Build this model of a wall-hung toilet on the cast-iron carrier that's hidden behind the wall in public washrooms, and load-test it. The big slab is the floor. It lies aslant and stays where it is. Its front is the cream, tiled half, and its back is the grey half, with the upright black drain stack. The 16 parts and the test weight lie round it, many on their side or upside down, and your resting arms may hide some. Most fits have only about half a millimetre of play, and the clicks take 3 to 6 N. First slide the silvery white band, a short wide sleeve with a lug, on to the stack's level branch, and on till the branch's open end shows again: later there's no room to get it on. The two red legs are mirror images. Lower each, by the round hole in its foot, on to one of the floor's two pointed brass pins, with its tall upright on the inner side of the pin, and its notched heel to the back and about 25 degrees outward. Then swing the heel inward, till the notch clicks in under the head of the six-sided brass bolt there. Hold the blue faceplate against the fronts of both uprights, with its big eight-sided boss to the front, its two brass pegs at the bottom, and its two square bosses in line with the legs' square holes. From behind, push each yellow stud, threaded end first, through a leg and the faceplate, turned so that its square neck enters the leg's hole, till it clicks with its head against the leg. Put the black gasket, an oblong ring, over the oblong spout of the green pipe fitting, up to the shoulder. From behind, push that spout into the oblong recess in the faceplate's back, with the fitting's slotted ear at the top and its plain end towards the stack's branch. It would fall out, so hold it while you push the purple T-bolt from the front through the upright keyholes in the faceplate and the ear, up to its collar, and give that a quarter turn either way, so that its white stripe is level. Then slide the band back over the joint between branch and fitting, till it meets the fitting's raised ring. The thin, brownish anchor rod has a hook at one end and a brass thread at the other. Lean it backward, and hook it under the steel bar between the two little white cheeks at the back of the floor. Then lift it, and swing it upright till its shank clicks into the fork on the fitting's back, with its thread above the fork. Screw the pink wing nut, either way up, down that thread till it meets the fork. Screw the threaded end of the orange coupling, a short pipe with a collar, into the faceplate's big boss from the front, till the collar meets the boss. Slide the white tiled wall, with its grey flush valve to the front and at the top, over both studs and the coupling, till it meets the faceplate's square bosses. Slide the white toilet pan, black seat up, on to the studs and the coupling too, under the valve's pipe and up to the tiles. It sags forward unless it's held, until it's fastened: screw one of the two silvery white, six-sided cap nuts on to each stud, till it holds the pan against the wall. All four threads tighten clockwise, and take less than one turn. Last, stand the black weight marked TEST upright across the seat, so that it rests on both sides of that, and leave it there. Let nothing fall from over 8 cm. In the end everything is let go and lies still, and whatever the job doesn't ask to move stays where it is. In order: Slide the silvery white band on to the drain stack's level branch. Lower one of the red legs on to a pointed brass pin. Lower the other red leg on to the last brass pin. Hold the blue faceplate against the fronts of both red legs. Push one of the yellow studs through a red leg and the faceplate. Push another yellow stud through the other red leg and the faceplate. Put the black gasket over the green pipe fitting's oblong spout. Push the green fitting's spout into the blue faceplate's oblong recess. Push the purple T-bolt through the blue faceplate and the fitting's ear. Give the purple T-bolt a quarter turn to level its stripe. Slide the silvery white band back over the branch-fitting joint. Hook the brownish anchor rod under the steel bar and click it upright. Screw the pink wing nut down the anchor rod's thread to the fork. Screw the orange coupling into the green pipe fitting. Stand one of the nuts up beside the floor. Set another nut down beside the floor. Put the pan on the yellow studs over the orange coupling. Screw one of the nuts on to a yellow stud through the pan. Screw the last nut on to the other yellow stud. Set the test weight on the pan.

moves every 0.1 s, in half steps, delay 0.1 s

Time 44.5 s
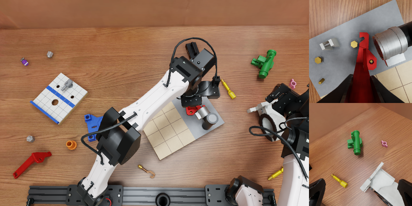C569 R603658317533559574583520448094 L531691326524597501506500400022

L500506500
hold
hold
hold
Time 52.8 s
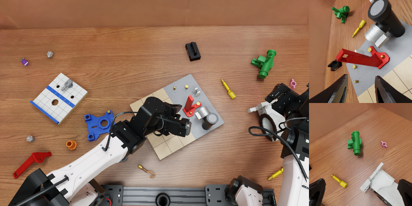C569 R603657317533559574583519448094 L518680313569555548491572431035

L498544472534530507500
L498546472536528506500
L498548472536528508500
L498554472535526510500
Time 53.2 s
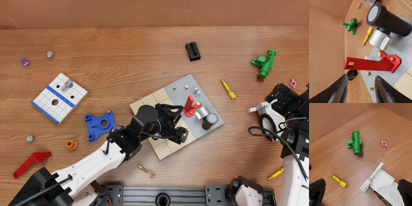C569 R603658317533559574583519448094 L519679312575542551486586450035

L499560474534524511500
L503566472532524512500
L505568472533522514500
L523574474522518514500
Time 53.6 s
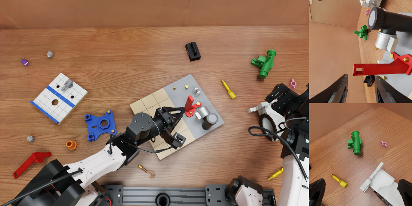C569 R603658317533559574583519448094 L520678311582524552485597480035

L535580475507514515500
L538578478498508514500
L536560482498504510500
L532546492498502505500
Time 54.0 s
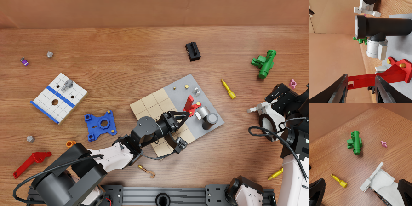C569 R603658317533559574583519448094 L525685309584523548480597490035

L524540500
L520540500496500506500
L519538498494500505500
L518536496495500504500
